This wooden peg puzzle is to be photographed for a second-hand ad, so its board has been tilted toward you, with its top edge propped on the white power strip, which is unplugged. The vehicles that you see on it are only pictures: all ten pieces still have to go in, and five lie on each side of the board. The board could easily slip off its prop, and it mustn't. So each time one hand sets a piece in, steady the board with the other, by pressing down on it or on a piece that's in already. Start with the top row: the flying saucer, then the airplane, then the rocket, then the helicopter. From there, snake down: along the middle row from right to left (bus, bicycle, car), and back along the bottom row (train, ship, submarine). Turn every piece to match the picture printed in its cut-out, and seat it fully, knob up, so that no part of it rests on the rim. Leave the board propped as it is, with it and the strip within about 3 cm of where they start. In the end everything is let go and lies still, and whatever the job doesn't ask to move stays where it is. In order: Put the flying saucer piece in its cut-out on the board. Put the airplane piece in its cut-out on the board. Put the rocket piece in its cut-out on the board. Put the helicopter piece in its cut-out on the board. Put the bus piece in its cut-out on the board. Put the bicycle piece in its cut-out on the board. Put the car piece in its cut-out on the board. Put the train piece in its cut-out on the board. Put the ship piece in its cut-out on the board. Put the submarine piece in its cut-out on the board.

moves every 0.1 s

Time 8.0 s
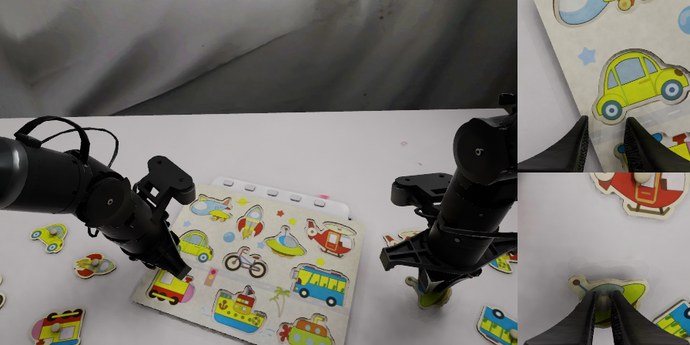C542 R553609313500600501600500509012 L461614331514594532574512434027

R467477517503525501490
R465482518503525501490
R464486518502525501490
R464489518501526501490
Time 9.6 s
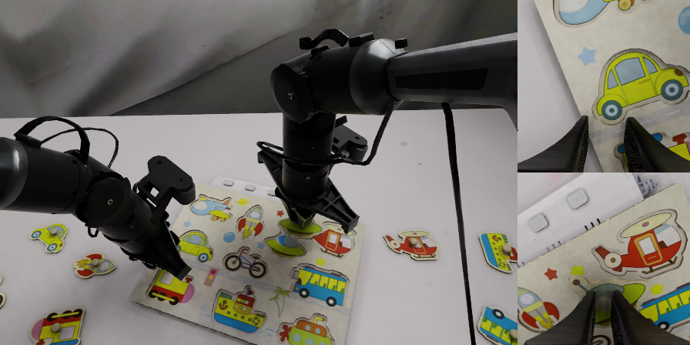C542 R513602336501599511564507423012 L461614331514594532574512434027

R491503501501510501490
R493503500501509501490
R494505499501510501490
R495505499501508500490
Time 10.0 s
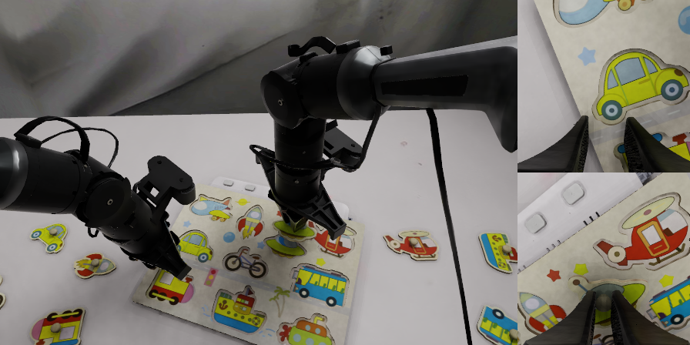C542 R511604336502599511556508418012 L461614331514594532574512434027

R495505498501505500490
R496506497
R496506496
R497505497
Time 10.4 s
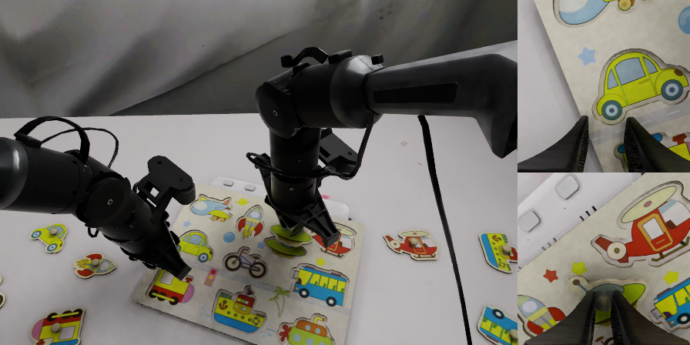C542 R510606335503599512554508416012 L461614331514594532574512434027

R497502498
R498500499
hold
hold
hold
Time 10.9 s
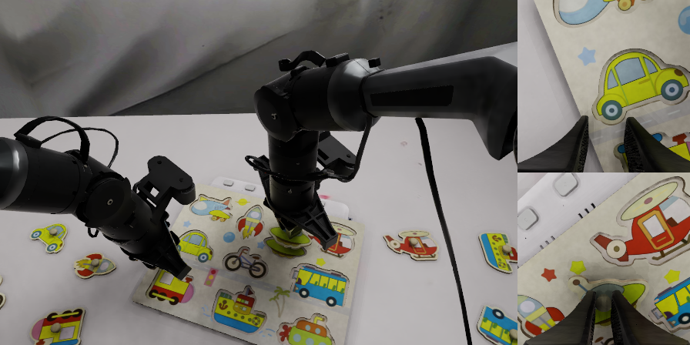C542 R510607335503599512554508416012 L461614331514594532574512434027

hold
hold
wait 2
R498504498
R497507497
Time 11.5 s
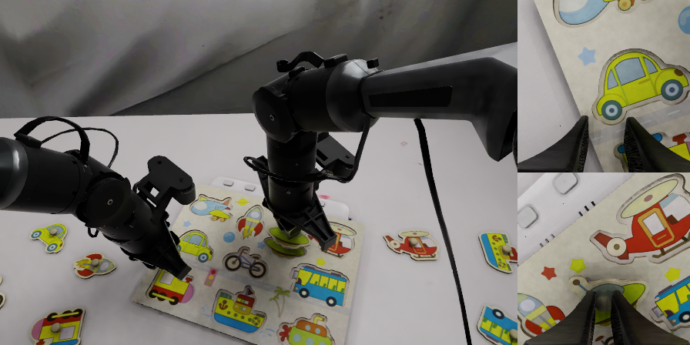C542 R509607334503599512553509416012 L461614331514594532574512434027

R496509497
R496510497
R498508498
R499506498
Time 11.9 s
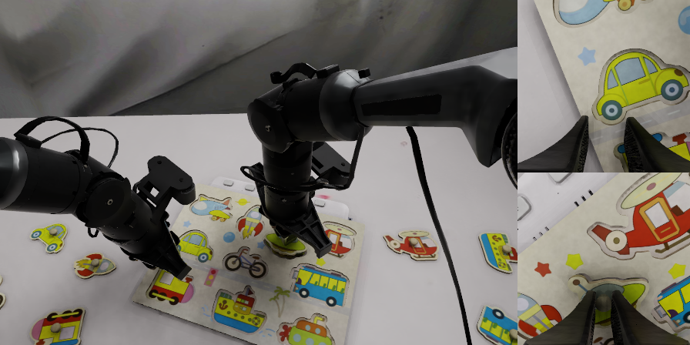C542 R508609334503599512553509416012 L461614331514594532574512434027

R500504499
R500503499
R500503500
R500503499
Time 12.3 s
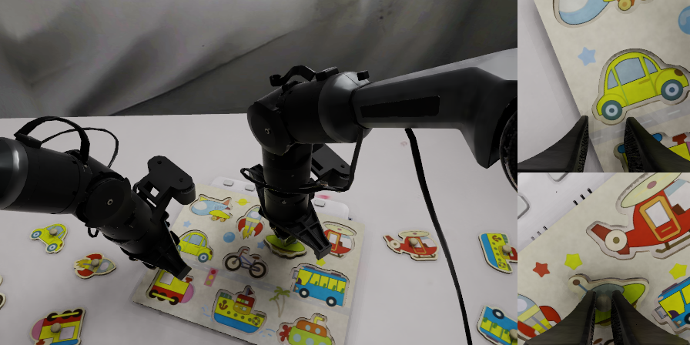C542 R508610333503599512553509416012 L461614331514594532574512434027

R500502499
R500502499
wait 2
R500501500
hold
R500502500
R500502500
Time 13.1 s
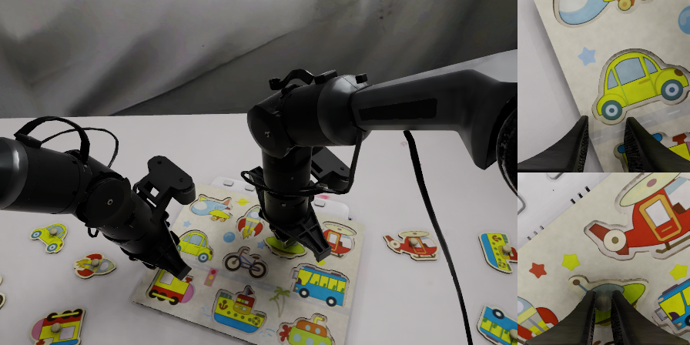C542 R508611333503599512553509416012 L461614331514594532574512434027

R500504500
R500505500
R500504500
R500503500
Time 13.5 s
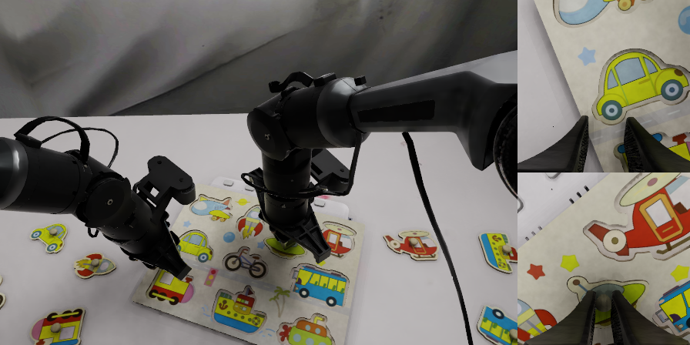C542 R508611333503599512553509416012 L461614331514594532574512434027

R500503500
R500503500
R500502500
R500502500
R500502500
R500502500
R500502500500499500516
R500502500500499500516 L500501499
R500499499500497500512
R501496498500495499500
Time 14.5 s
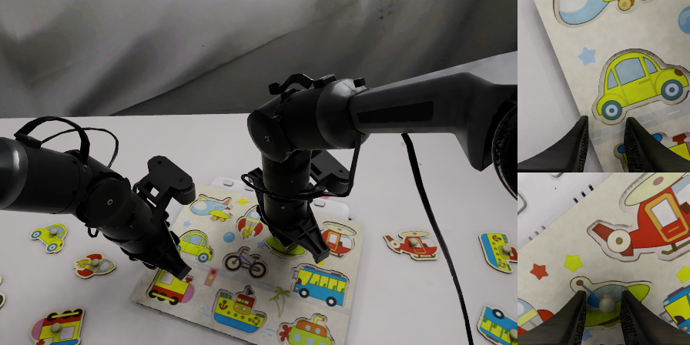C542 R507612334502599513554510416026 L461614331514594532574512434027

R501492497500489499500 L499497499498497500500
R501488496500483498500 L499495498497494499500
R502482494501480498500 L497488498495487497500
R501477493502479499500 L495482497493482496500
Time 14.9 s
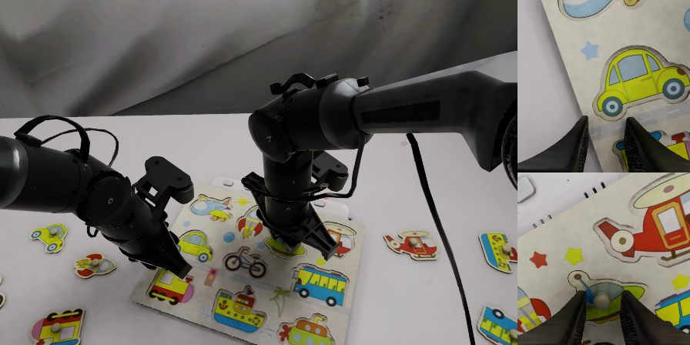C542 R508611332502599513568508427026 L461614330513595530578509439027

R502475491503479499500 L488476499492478495500
R503476489503479499500 L483471502492476494500
R505481486503479499500 L476474505493475494500
R506485484503478498500 L473479505493475494500
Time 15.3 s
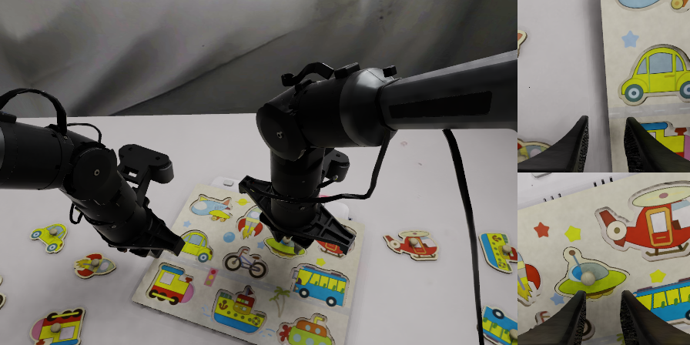C542 R509606328500599514582508444026 L455609330510597524591501459027

R506489484504478499500 L471485505493475495500
R505491485505478499500 L471487506493475495500
R506492486505479499500 L471488507494475495500
R505492486505479499500 L471489507494475495500
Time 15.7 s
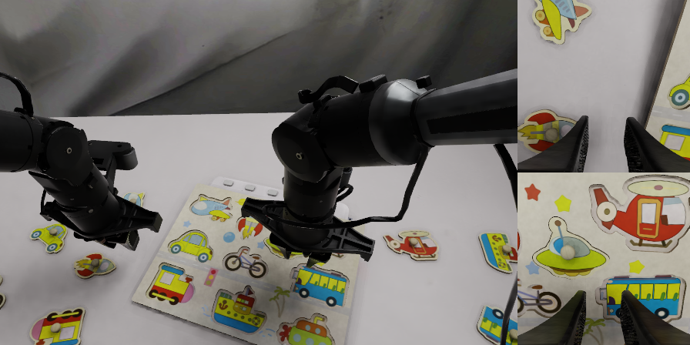C542 R512606322499599516593507464026 L445608332507598519599496485027

R505492486505478499500 L471490506494475496500
R505492486505478499500 L471491506493475496500
R505492486505478499500 L471492506493475497500
R505493486506479499500 L470494506493475497500
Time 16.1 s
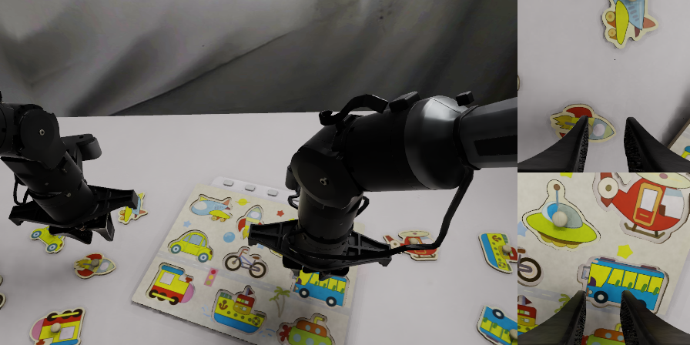C542 R515606316496598518599506487026 L435607334505599515599493513027

R505493486506479499500 L470495505493475498500
R505493486506479499500 L470495505493475498500
R505493486506479498500 L470494504493475498500
R505494486506479498500 L469494505494476499500
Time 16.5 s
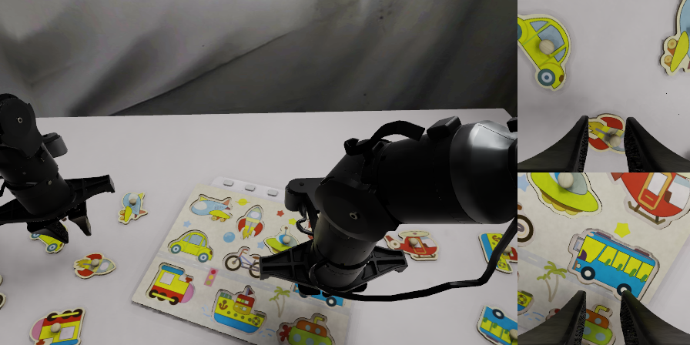C542 R518606310494598521599504510026 L425607336503600509592493540027

R505497488506479498500 L469496505494476499500
R504500489506479498500 L470498505494476500500
R502503493506479498500 L473502504494476501500
R500505496506479498500 L476505503494476501500
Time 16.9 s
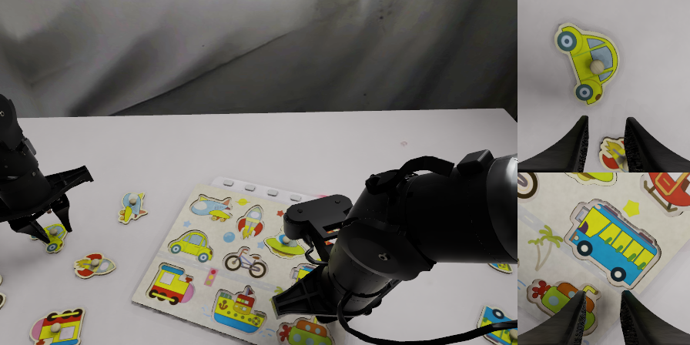C542 R520609305493597523595499532026 L416609337501600504577496563027

R498501500505485500500 L484502501496483501500
R497499502505487500500 L491502500496486501500
R497500503505487500500 L494503500497486501500
R497502503504491500500 L496501500497489501500
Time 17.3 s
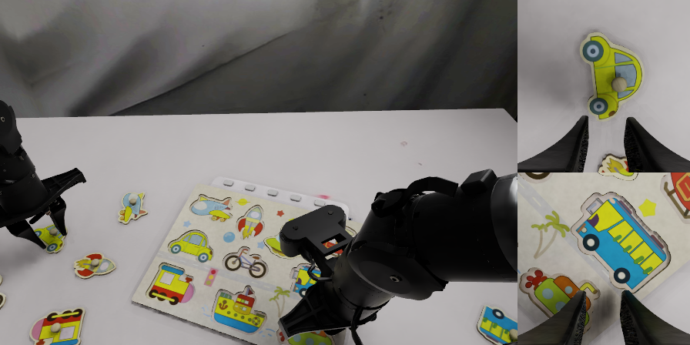C542 R520611305491596525589497545026 L413613337500600500565500576027

R497504503503494500500 L496498500498494500500
R497505503502498501500 L497494501
R498506502 L497493501
R498506502 L498493501
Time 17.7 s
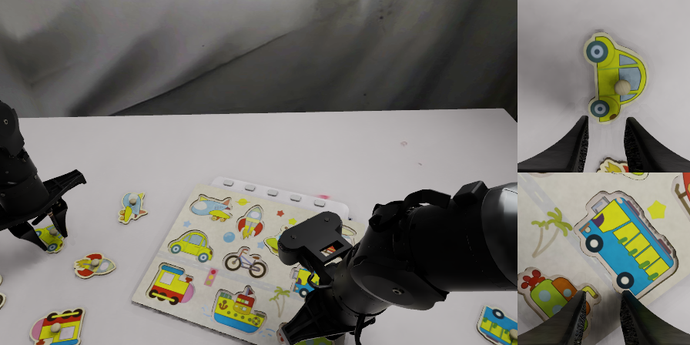C542 R520614305490596526587496548026 L413613337500600499563501578027

R498506502 L498493501
R498505503 L498494500
R499502503 L499496500
R499502502 L499497500
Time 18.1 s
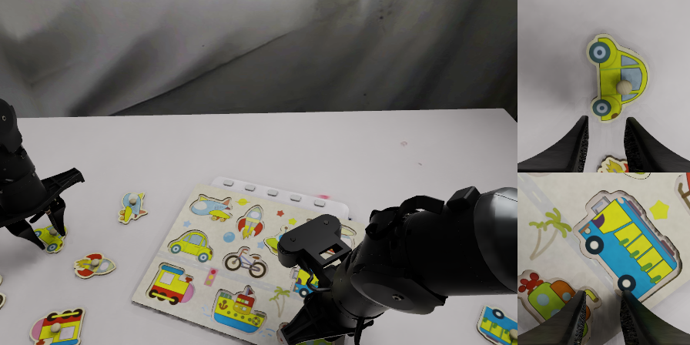C542 R520615305489596527587496548026 L413613337500600498563502578027

R499502501 L500497501
R498502501 L500498501
R499502501 L500498501
R499502501
R498502501
R498502501
R499502501
R499502501
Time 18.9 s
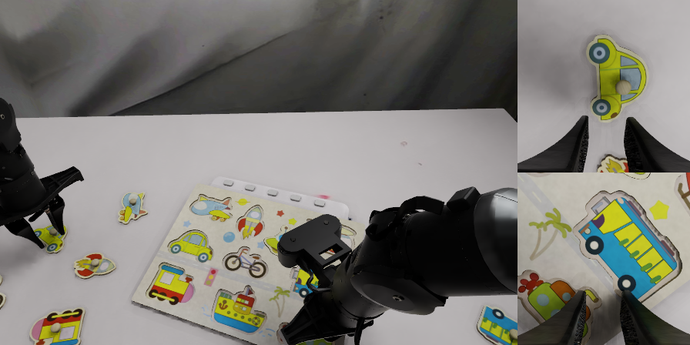C542 R520615305489596527588496548026 L413612337500600498563501578027

R499502501
R499502501 L501496500501503500500
R498502501 L501493501501506500500
R498502501 L505490504501513500500
R498502501 L509489507500519500500
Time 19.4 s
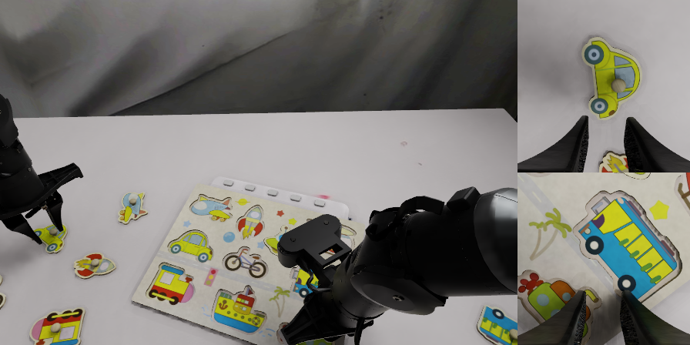C542 R520615305489596527588496548026 L413610338500600500569500573027

R499502501 L515490512500522500500
R499502501 L521493515500524500500
R499502501 L524497516499524500500
R499502501 L525502516498525501500
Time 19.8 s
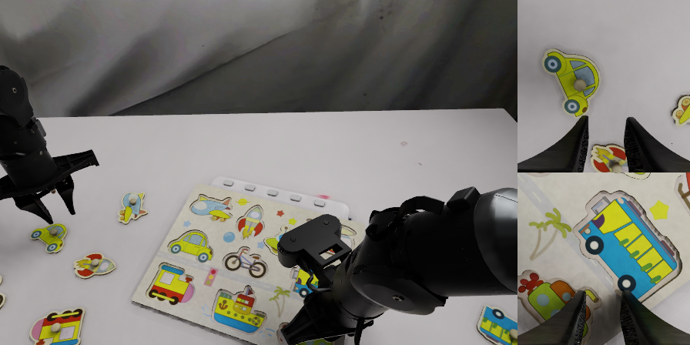C542 R520615305489596527588496548026 L418605345500600502585499553027

R499502501 L525504516498525501500
R498502501 L525505516498525501500
R498502501 L524505516498524500500
R499502501 L524504517498524500500
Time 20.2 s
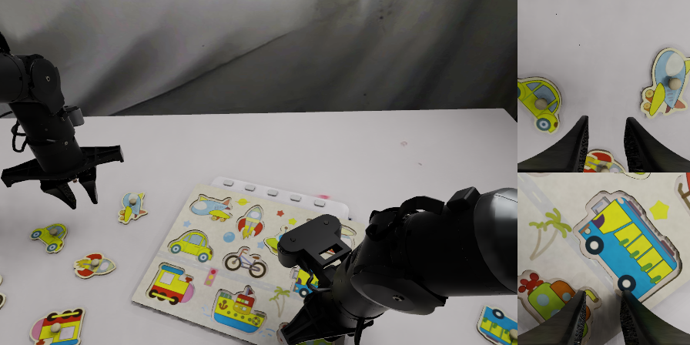C542 R520615305489596527587496548026 L426605351500600502596499528027

R499502501 L524504517499524501500
R499502501 L525504516499525501500
R498502501 L525506515500524501500
R498502501 L522507514500521501500
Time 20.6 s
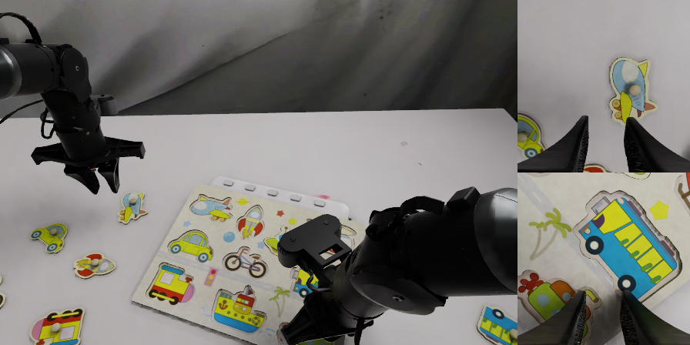C542 R520615305489596527587496548026 L433604358500600504600500502027

R498502501 L517508510500517501500
R499502501 L513511507499515501500
R499502501 L511513505499514501500
R499502501 L509514504498513501500
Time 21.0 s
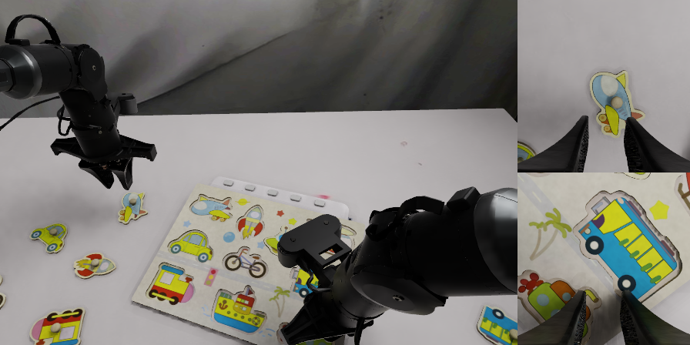C542 R520615305489596527587496548026 L437606361501600505599500486027

R498502501 L509513503498512501500
R498502501 L507511502499508501500
R499502501 L505512500498508501500
R499502501 L504513499498509501500
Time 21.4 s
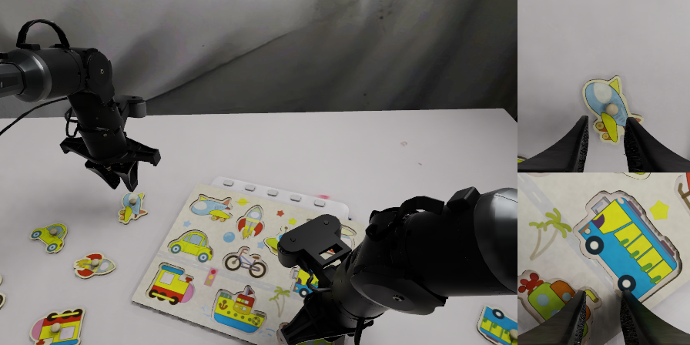C542 R520615305489596527587496548026 L438607362501600504597500476027

R499502501 L504515500497511501500
R499502501 L504513499498509501500
R499502501 L503510499498505501500
R498502501 L503508498
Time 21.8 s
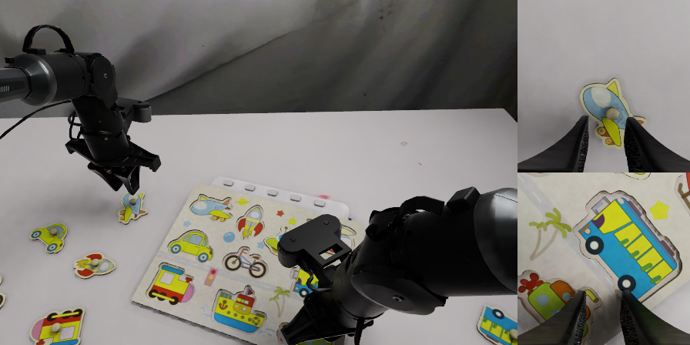C542 R520615305489596527587496548026 L438609362500600503595501469027

R498502501 L503507498
R499502501 L503507498
R499502501 L503507498
R499502501 L502506499
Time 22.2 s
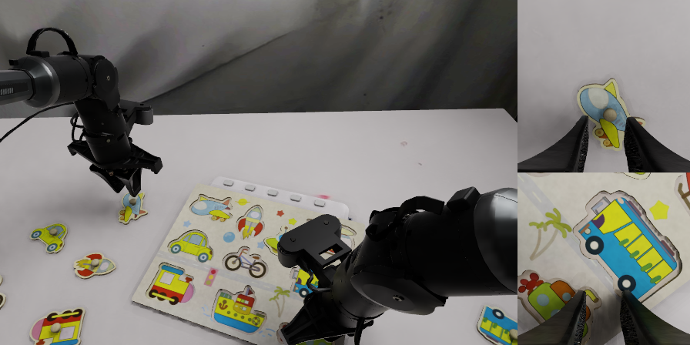C542 R520615305489596527587496548026 L439610362500600502595500468027

R498502501 L501504499
R498502501
R499502501
R499502501
R499502501 L500505499
R498502501 L500509498
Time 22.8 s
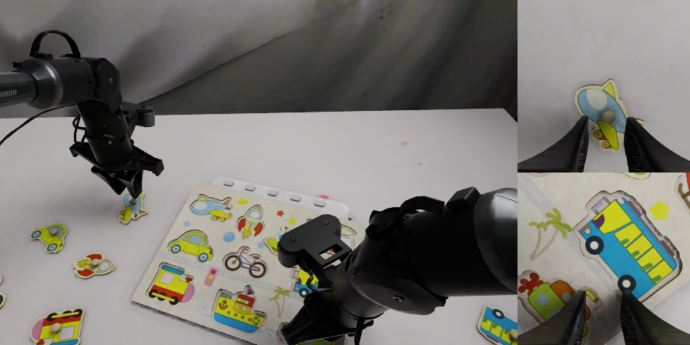C542 R520615305489596527587496548026 L439611361500600502595501468027

R498502501 L500511497
R499502501 L500512497
R499502501 L500512498
R499502501 L500512500
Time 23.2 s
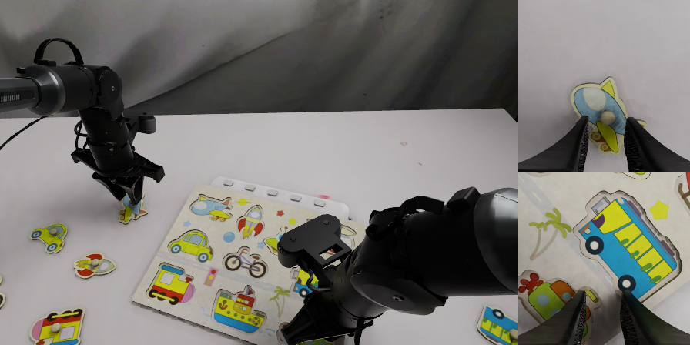C542 R520615305489596527587496548026 L439614360500600501595501468027

R498502501 L500512500
R498502501 L500511500
R499502501 L500508500
R499502501 L500506500
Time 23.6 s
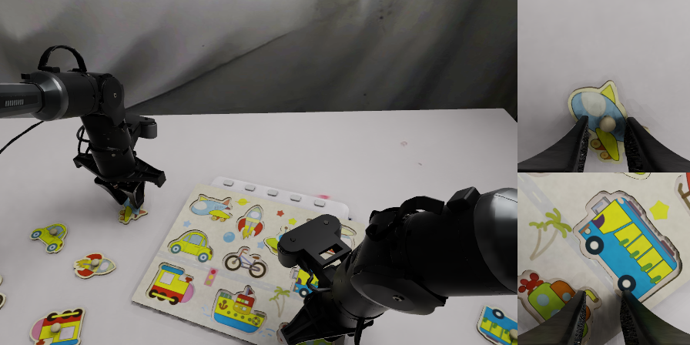C542 R520615305489596527587496548026 L439616360500600501595501468027

R499502501 L500504500
R499502501 L500503500
R498502501 L500503500
R498502501 L500503500
R499502501 L500503500
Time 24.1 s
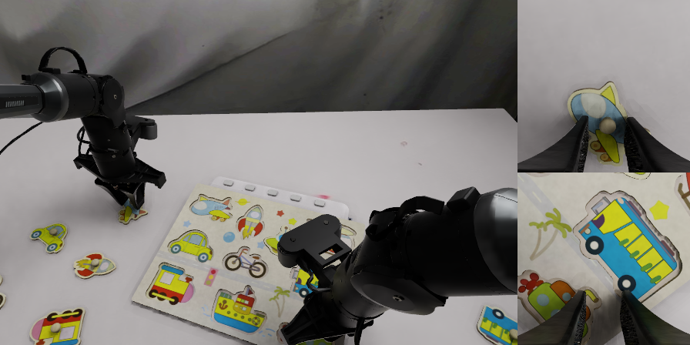C542 R520615305489596527587496548026 L439617360500600501595501468027

R499502501
R499502501
R498502501
R498502500
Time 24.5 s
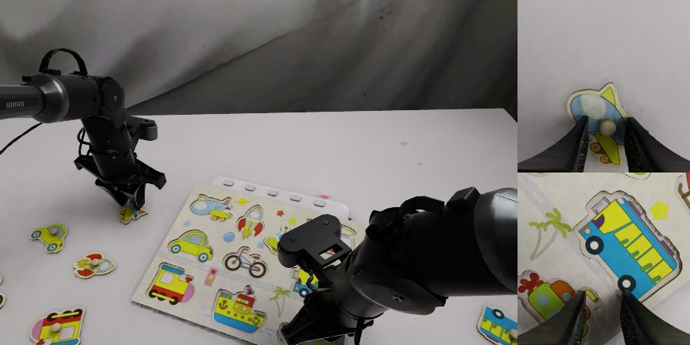C542 R520615305489596527587496548026 L439617360500600501595501468027

R499502501 L500500500500500500474
R499502501 L500500500500500500474
R499502501 L500500500500500500487
R499502501 L500500500500500500490
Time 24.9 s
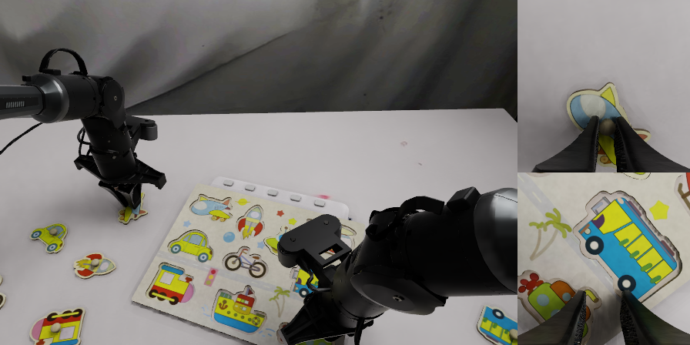C542 R520615305489596527588496548026 L439617360500600501595501468011

R499502501 L500500500500500500490
R499502501 L500500500500500500490
R498502501 L500495500500496500490
R498502501 L500490500501493500490
R499502501 L503481500502485499490
R499502501 L506472499503479498490
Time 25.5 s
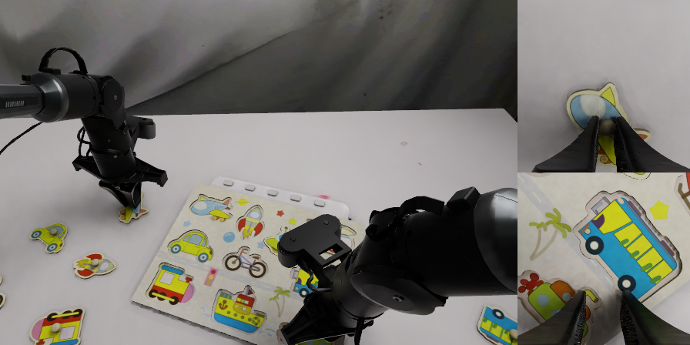C542 R520615305489596527588496548026 L439616360500600502597501477011

R499502501 L517465498504475498490
R498502500 L526463496504474497490
R499502500 L535467494504473497490
R499502501 L540472493504473497490
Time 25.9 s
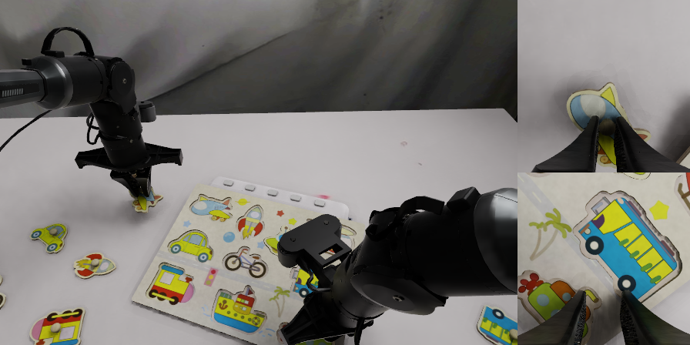C542 R520615305489596527588496548026 L448608359500600506600499504011

R499502501 L541476493504473496490
R499502501 L541478493504473496490
R499502501 L541479493504473496490
R499502501 L539480494504474496490
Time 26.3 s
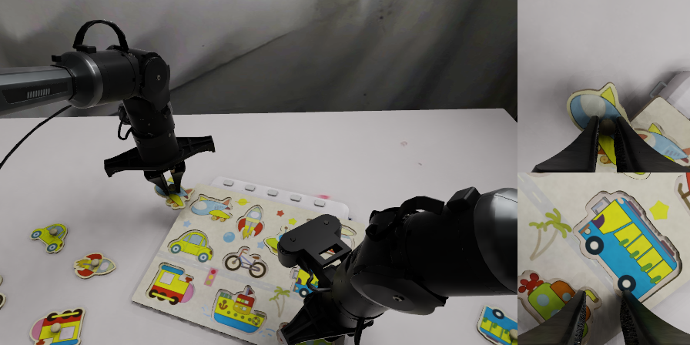C542 R520615305489596527588496548026 L462604356501600510595496532011

R499502501 L528483496503481497490
R498502501 L523489497503482497490
R498502501 L519494497502483497490
R499502501 L518496497502483497490
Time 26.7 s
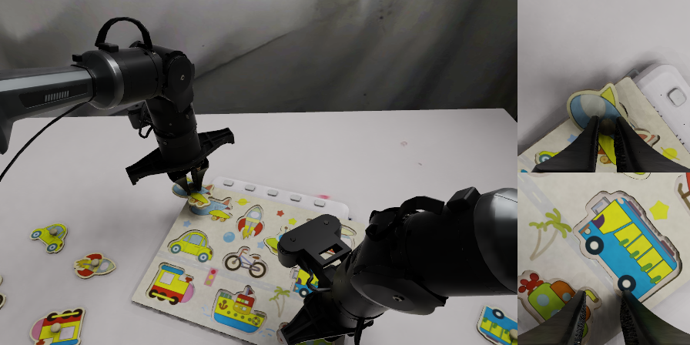C542 R520615305489596527588496548026 L470603354501599512586493550011

R499502501 L513496498502488498490
R499502501 L510500500502490498490
R498502501 L507503501503490498490
R499502501 L506505501502490498490
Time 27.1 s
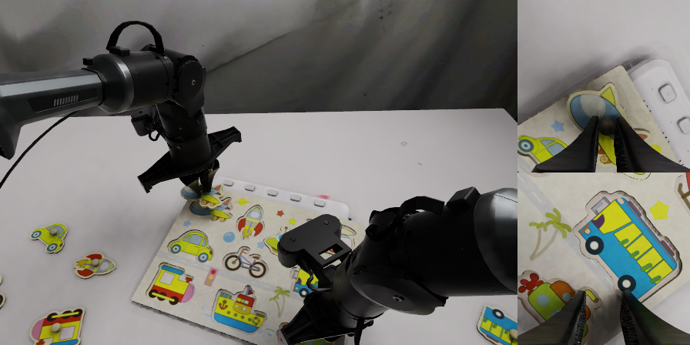C542 R520615305489596527588496548026 L473603354501599514580490560011

R499502500 L505505500502491498490
R499502501 L504505499501494499490
R499502501 L504506498501497499490
R499502501 L504506498
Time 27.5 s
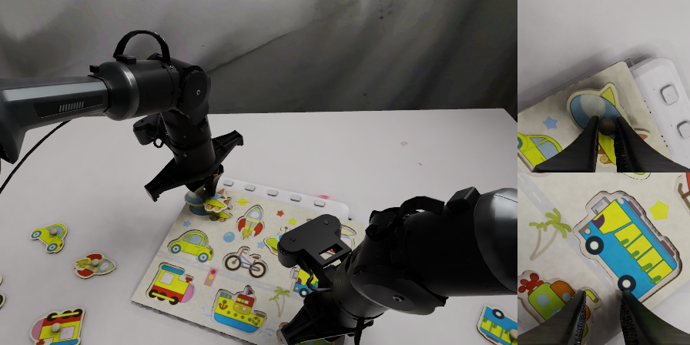C542 R520615305489596527588496548026 L474606353502599515576489564011

R498502501 L502504499
R498502500 L501502500
R499502501
R499502501
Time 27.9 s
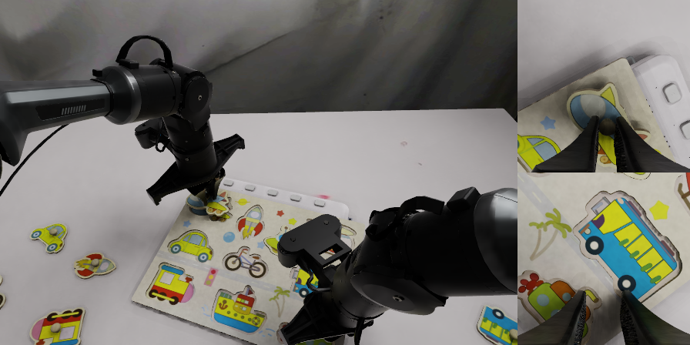C542 R519615305489596527588496548026 L475607353502599515576489564011

R499502501
R499502501
R499502501
R499502501
R499502500
R499502500 L502501498
R499502501 L504503496
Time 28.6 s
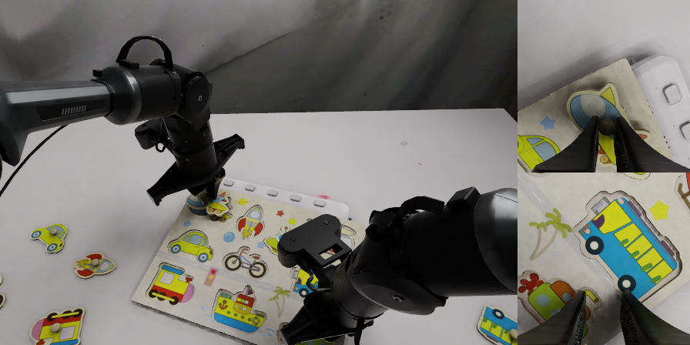C542 R519615305489596527588496548026 L475607353502599516576489564011

R499502501 L504502496
R499502501 L503502497
R498502501 L501502499
R499502500 L500502500
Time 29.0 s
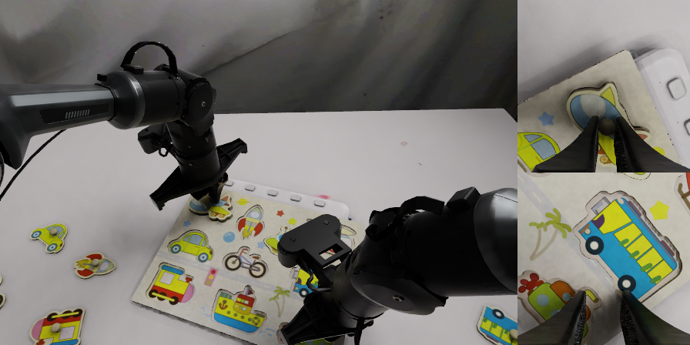C542 R519615305489596527588496548026 L476608352502599515576489564011

R499502500
R499502501
R499502501 L500500500
R499502501 L500500499
R499502501 L500501499
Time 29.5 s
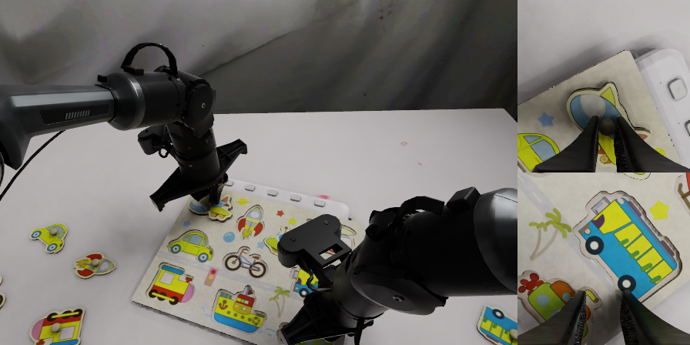C542 R519615305489596527588496548026 L476608351502599516576489564011

R499502500
R499502501
R499502501 L501500500
R499502500
R499502500 L501501500
R499502501 L500502500
R499502501 L500504500
R499502501 L500506499
